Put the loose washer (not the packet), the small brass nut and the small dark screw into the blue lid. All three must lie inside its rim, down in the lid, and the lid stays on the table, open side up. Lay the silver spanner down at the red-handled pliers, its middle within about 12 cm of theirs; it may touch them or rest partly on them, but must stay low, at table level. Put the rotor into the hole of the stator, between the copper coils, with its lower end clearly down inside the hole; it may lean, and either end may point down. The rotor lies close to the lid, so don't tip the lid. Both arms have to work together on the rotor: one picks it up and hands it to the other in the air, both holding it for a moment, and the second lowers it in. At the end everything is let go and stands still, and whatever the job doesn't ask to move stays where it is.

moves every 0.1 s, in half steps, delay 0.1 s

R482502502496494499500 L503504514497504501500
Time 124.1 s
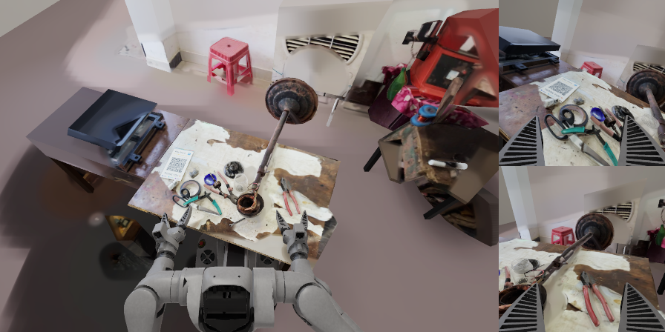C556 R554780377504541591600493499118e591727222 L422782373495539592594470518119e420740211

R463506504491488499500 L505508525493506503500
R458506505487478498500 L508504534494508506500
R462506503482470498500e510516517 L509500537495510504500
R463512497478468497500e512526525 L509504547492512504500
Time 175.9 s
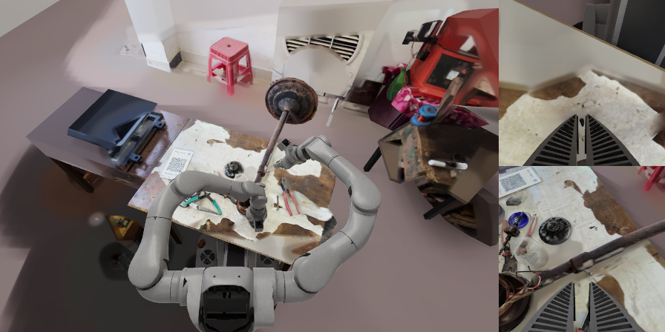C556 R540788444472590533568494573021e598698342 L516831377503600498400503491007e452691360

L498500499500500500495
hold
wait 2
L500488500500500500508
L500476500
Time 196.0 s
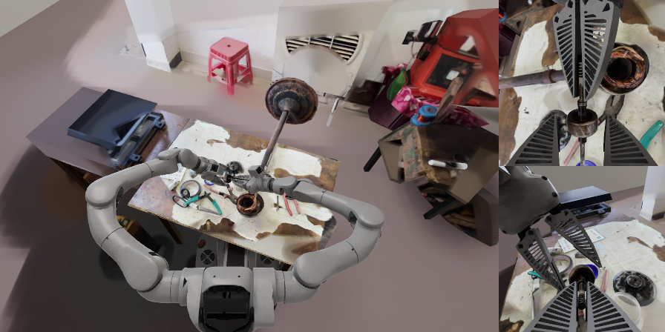C556 R484789422431558543557507582012e607717329 L475791427550584523476538411071e388681346

hold
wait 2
L492484497
L484470494
L475446490
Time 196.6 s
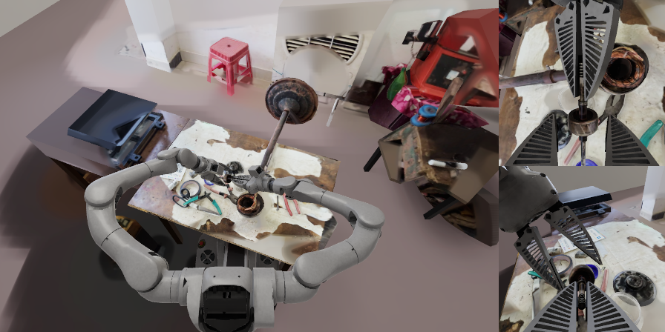C556 R484789422431558543557507582012e607717329 L474789426550583523476539411074e387680344

L467430488
L463416487
L463412487
L466420489
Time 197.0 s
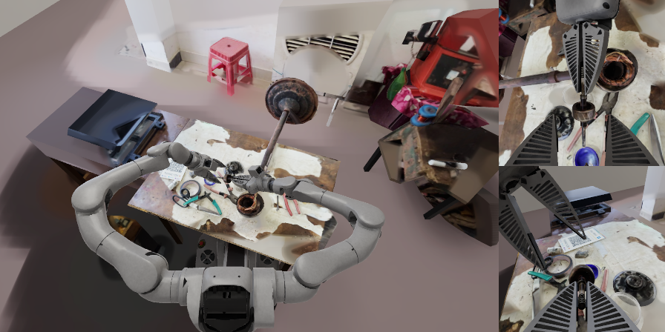C556 R484789422431558543557507582012e607717329 L467774423550584523476538411074e382675337

L472432491e475494469
L484462494e485504483
L492496494
L497508493
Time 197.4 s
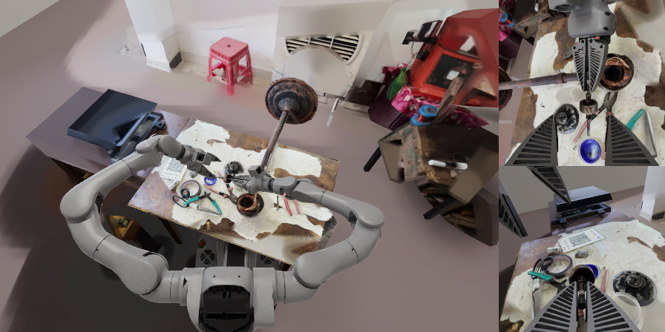C556 R484789422431558543557507582012e607717329 L464764423550583524477539411074e379673332

L499506494
L498506496
L498504496
L498504496
hold
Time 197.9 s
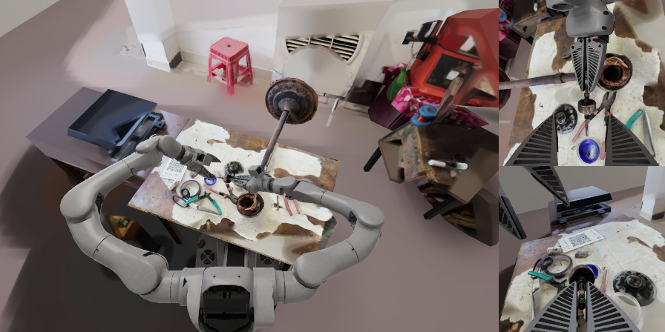C556 R484789422431558543557507582012e607717329 L464765422550583523477539411074e379673332

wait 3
R508490491497500493490
R520480482493500486490
R528462473490500476490
R536454469487500469490
R538454465486500467490
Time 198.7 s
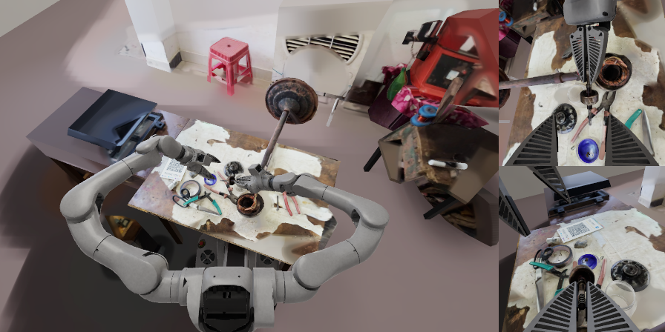C556 R489786418440570539559506581012e606711331 L464765422550583523476539411074e379673332

R537458467486500464490
R539458464486498467490
R546456464488498468490
R537468474494500477490
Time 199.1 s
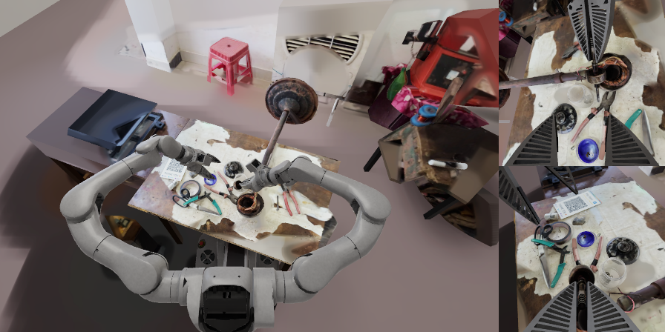C556 R497779409458586529560502580012e602698337 L464765422550583523476539411074e379673332

R538474472492500476490e475462522
R548480460487500469490e467452528
R535488473491498477490
R526498483493498481490
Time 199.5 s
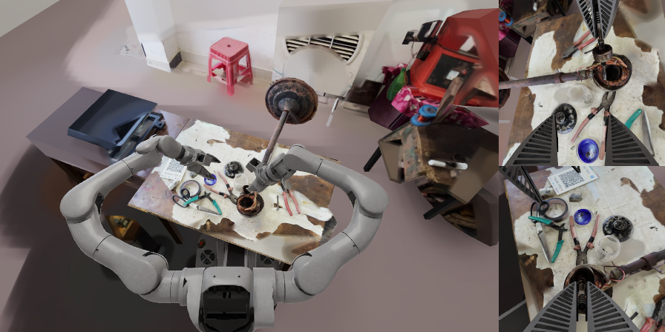C556 R506774402474594523560498580012e597689342 L464765422550583523476539411074e379673332

R530510477490500479490
R524532482496500485490
R512550493e501504498
R503564495e506518499
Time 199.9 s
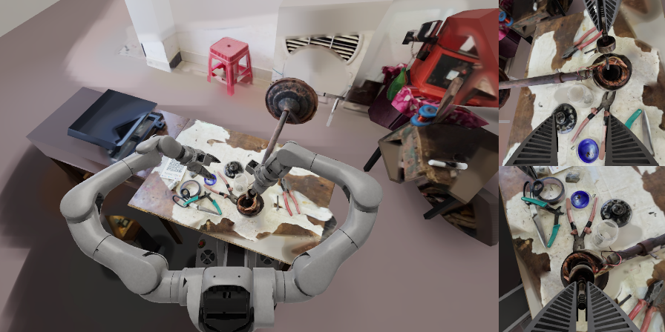C556 R511778398484597519560495580012e593686345 L464765422550583523476539411074e379673332

R500560500
R500562500
R502564497
R501550496
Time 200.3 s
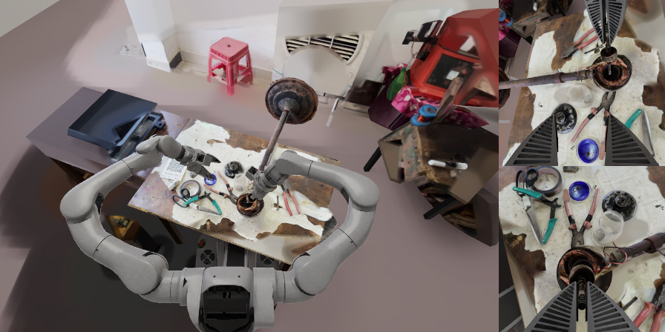C556 R511790398484597519560494580012e594690345 L464765422550583523476539411074e379673332

R501540496
R501532498
R501532498
R501520498
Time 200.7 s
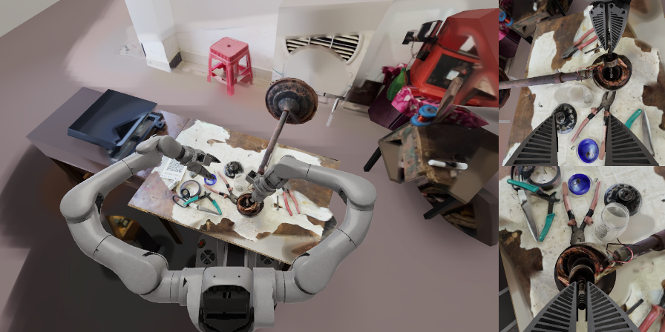C556 R511797398484597519560494580012e594694345 L464765422550583523476539411074e379673332

R501510498
R500504500500500500534
R502504501500500500534
R503504499498500499528
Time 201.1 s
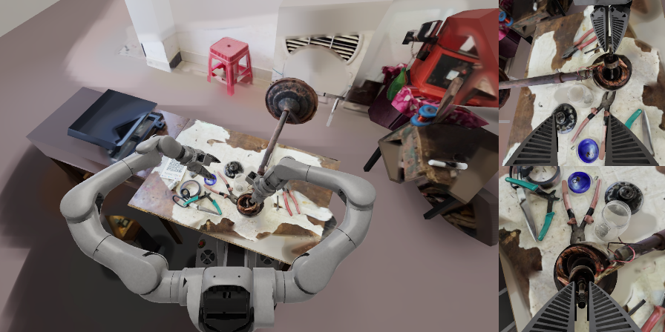C556 R510798398484597519560495580038e594695345 L464765422550583523476539411074e379673332

R503504499498500499507
hold
hold
hold
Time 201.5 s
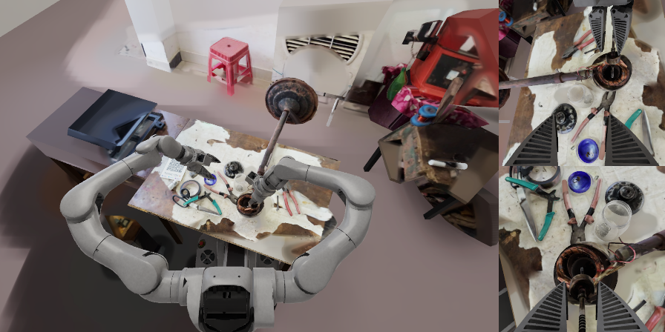C556 R510799398484597519560495580044e594695345 L464765422550583523476539411074e379673332

R505486496
R507470493
R509446490
R512430489
R513418492
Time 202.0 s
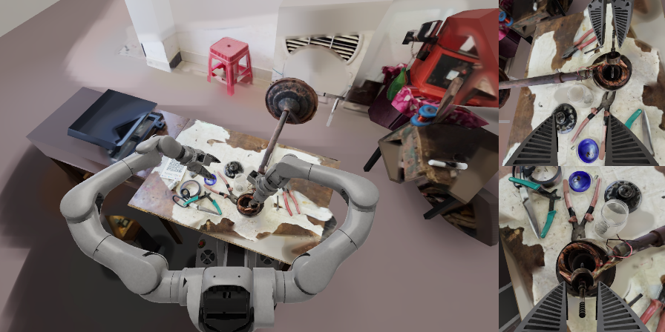C556 R513793396484597517560495580044e596692344 L464765422550583523476539411074e379673332

R514414490
R513422492
R510432492
R504460498
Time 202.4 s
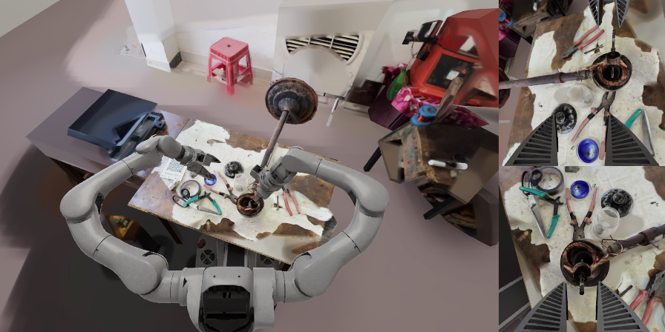C556 R516779393484597517560495580044e598685341 L464765422550583523476539411074e379673332

R499482502
R497492501
R497494501
R496494499
R496494499
R497496501
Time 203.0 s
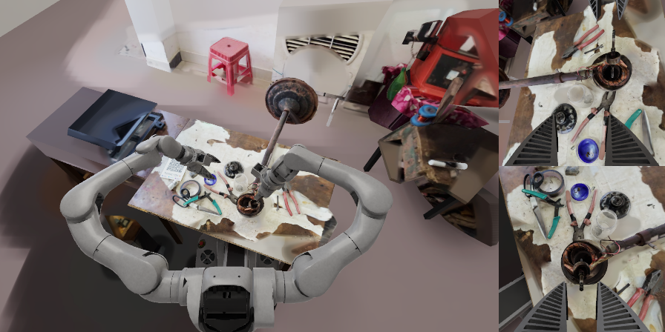C556 R516775393484597518560495580044e598683340 L464765422550583523476539411074e379673332

hold
hold
hold
hold
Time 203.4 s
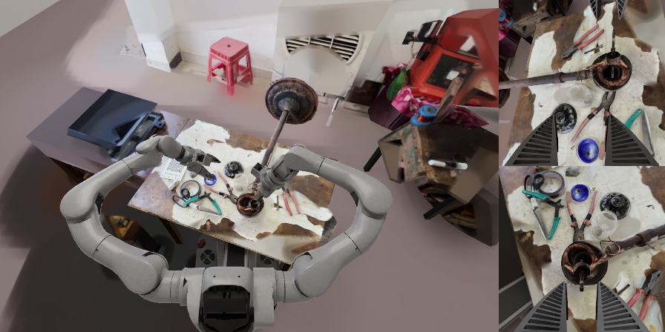C556 R516775393484597518560495580044e598683340 L464765422550583523476539411074e379673332

hold
hold
hold
hold
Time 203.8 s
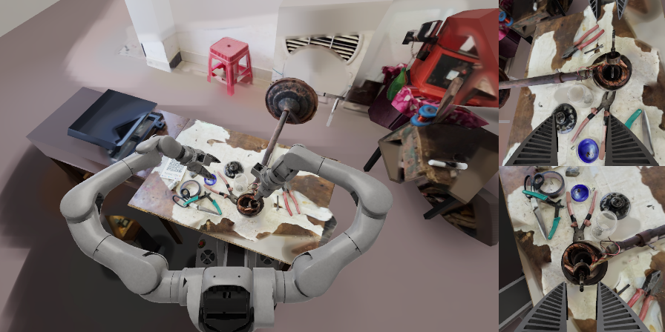C556 R516775393484597518560495580044e598683340 L464765422550583523476539411074e379673332

hold
hold
hold
hold
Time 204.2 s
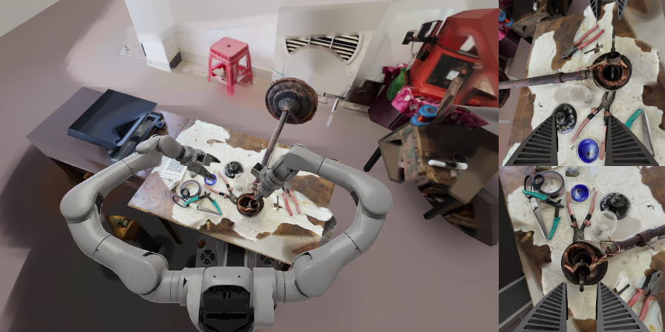C556 R516775393484597518560495580044e598683340 L464765422550583523476539411074e379673332

done
